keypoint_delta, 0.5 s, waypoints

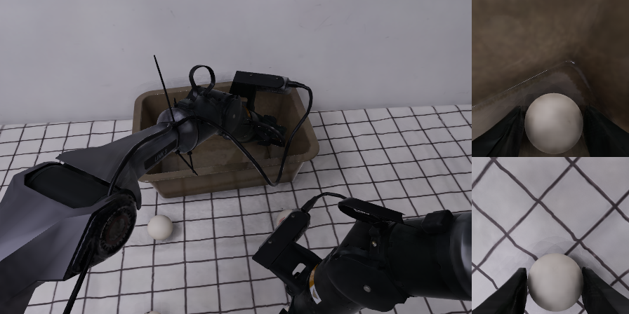R 62 515 193, -18 98 13, 63 1 77, 39. L 21 518 557, 29 75 60, 93 -8 -36, 46. Camera 544, -3 73 69, 100 4 0

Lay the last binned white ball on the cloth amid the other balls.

R500503497491501483514502512 L488455473477517489504512480
